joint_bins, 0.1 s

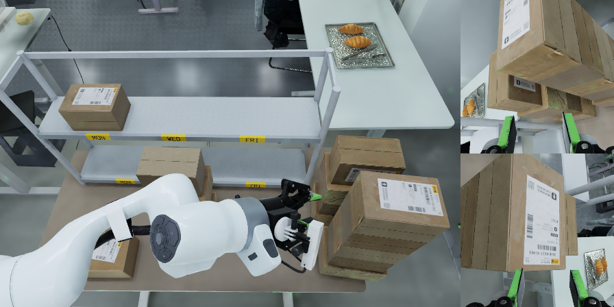R joints -32 -41 -30 -110 36 79 -144, 233 -640 542, 69 43 -57, 66 -7 75, 45. L joints -67 10 -5 -81 15 148 37, 260 -347 513, 36 -77 -53, -75 11 -66, 45. Camera -7 -210 1118, 56 6 -82, 2 -100 -6

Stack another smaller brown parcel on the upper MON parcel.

126 123 122 121 126 135 120 140 125 139 127 140 131 130 128 141
